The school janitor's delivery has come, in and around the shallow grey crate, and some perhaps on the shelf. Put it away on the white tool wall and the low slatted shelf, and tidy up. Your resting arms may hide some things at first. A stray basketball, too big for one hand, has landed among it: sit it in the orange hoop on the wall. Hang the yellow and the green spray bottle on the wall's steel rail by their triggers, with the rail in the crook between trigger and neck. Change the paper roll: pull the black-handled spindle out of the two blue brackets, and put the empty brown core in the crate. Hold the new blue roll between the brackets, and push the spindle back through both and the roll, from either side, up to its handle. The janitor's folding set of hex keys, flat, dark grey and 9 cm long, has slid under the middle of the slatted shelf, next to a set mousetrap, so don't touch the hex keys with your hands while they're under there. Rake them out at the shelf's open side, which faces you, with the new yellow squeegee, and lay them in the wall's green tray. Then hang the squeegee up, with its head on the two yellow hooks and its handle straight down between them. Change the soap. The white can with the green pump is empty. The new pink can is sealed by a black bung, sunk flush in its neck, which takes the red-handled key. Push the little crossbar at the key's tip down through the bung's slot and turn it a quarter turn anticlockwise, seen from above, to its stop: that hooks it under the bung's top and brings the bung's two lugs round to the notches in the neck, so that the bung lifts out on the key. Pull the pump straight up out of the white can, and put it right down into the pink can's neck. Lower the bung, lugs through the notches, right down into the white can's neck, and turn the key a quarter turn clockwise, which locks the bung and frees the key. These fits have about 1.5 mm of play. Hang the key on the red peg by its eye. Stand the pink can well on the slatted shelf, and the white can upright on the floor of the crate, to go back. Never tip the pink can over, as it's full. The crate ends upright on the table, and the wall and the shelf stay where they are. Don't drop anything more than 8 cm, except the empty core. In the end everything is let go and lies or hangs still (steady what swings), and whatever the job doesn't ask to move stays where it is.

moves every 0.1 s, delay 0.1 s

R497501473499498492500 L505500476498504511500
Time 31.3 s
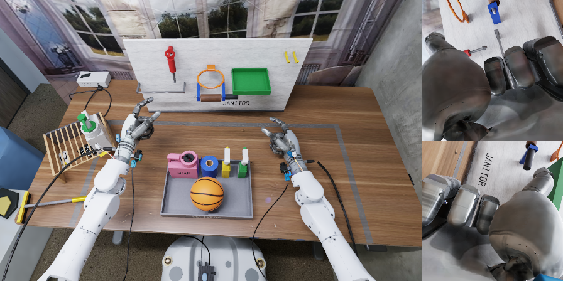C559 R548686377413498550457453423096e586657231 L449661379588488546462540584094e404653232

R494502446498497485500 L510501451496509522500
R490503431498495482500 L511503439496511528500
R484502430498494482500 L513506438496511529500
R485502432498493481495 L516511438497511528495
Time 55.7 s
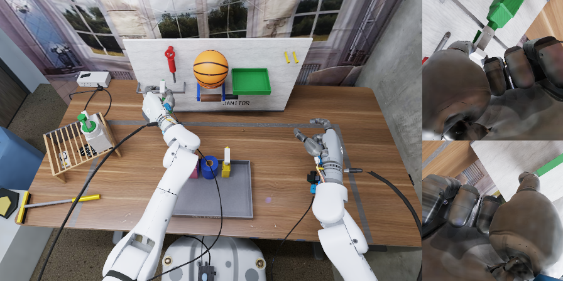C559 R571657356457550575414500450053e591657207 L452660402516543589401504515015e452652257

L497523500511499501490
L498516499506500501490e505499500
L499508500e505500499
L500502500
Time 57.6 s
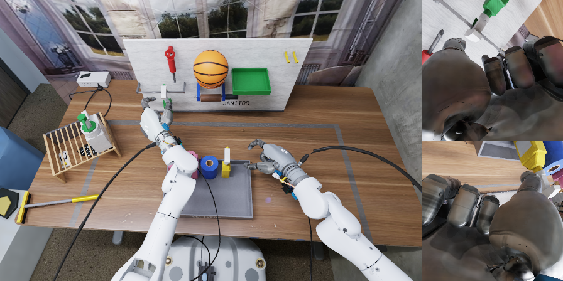C559 R525689343446583513481503402058e607643223 L450663391515532594401501516037e453659244

R469519493496485493500
R490504500499496498500
R502500502
hold
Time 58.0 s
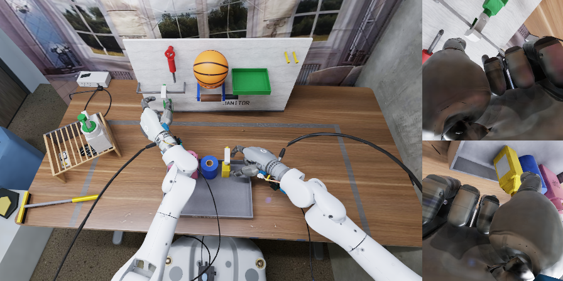C559 R517694341450587503493499400058e605643231 L450663391515532594401501516037e453659244

hold
hold
R494510501
R487520500500499500500
R485525498
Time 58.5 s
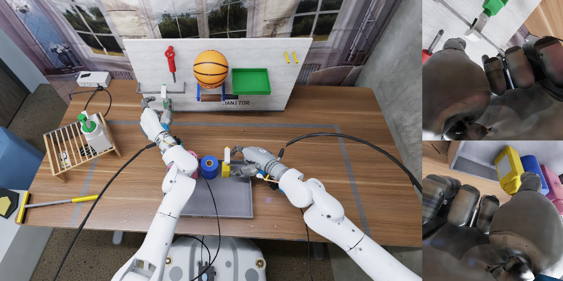C559 R515696341450587503494500400058e604644231 L450663391515532594401501516037e453659244

R488524500
R494514501
R498505500
R500500502501500500460
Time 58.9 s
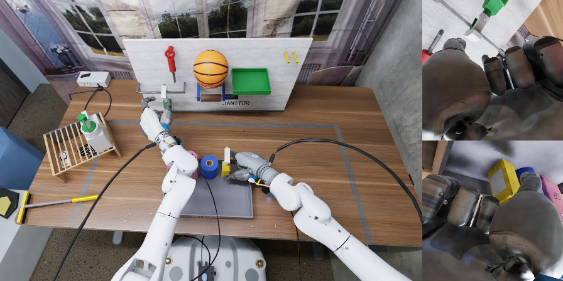C559 R511703341450587502494499400058e601647232 L450663391515532594401501516037e453659244

R500500501501500500460
R500500501500500500466
R500500500500500500467
R500500500500500500467
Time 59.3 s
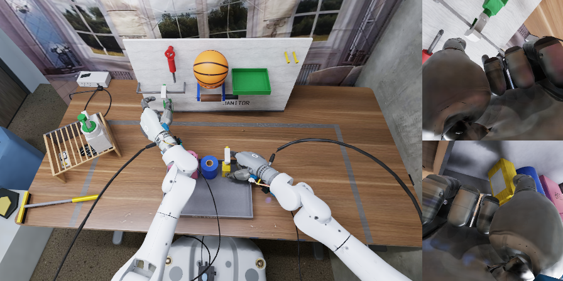C559 R511703341450587503494500400036e601647233 L450663391515532594401501516037e453659244

R500500500500500500467
R500493500
R500485500
R500479501
R500478501
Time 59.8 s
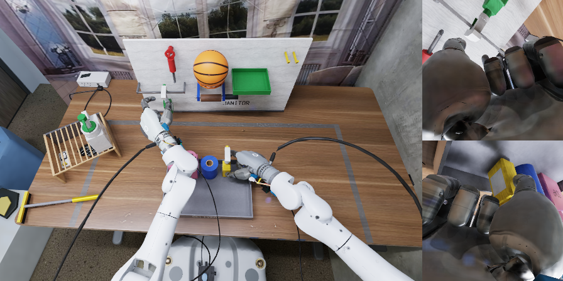C559 R511700341450587502494499400036e601646233 L450663391515532594401501516037e453659244

R499486501
R499493501
R500498500
hold
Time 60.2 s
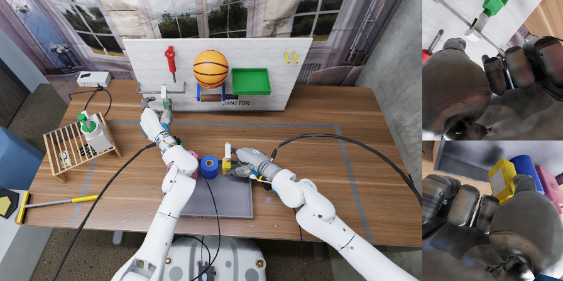C559 R511696341450587503494500400036e602645232 L450663391515532594401501516037e453659244

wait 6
R512488506498508503490
R525475513495517507490
R531476520496519506490
R530483523497518505490
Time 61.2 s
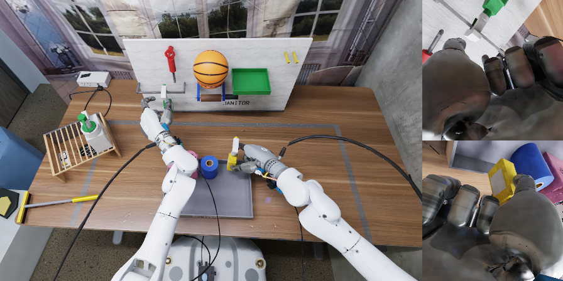C559 R520689346446584508476494403036e602646231 L450663391515532594401501516037e453659244

R530495528497519503490
R533501533497521502490
R531507533499520499490
R529512532500519495490
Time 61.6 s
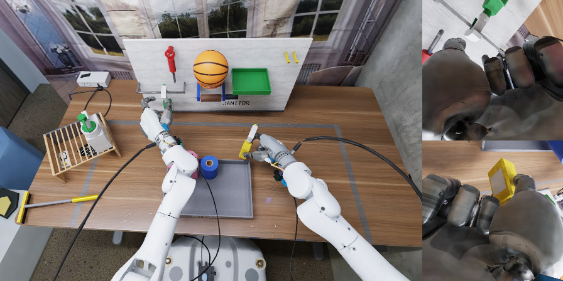C559 R531689356446582518454489412036e598649232 L450663391515532594401501516037e453659244

R519517523502516493490
R511518517504514492490
R504525508503508494490
R500530503501503497490
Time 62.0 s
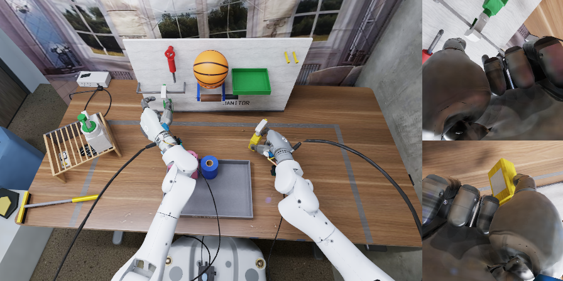C559 R539695365461586533434499425036e590654236 L450663391515532594401501516037e453659244

R502528500
R501524499
R500513499
R500506499
